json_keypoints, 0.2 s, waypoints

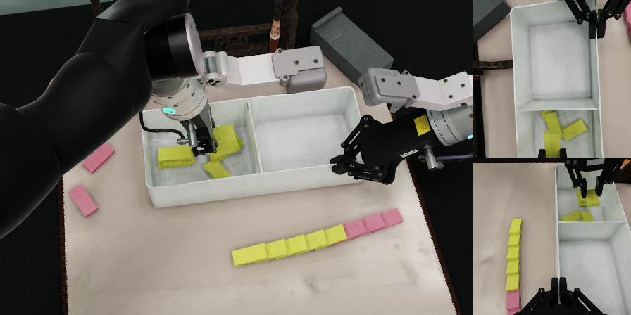R 490 -141 69, 0 76 -64, 100 0 0, 2. L 552 21 82, 16 -18 -97, -99 -1 -16, 19. Camera 161 35 804, 44 -6 -90, -13 -99 0
{"right": {"points": [490.2, -232.7, 146.3, 479.1, -141.0, 68.9, 501.2, -140.9, 69.0]}, "left": {"points": [532.8, 42.3, 198.4, 532.3, 20.4, 78.8, 570.9, 20.7, 85.0]}}

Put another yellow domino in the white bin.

{"right": {"points": [490.5, -232.9, 146.4, 480.3, -141.2, 69.0, 500.3, -141.1, 69.0]}, "left": {"points": [534.9, 42.2, 182.7, 540.7, 20.3, 64.2, 566.3, 20.5, 68.2]}}
